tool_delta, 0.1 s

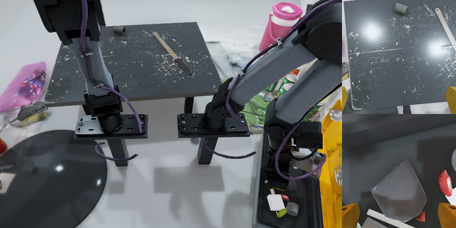R 369 674 317, 36 90 -26, -53 -3 -84, 74. L -217 249 681, -1 88 48, 100 0 3, 93. Camera 770, 1 77 64, 100 -2 0

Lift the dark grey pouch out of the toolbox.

R502499508501501500501
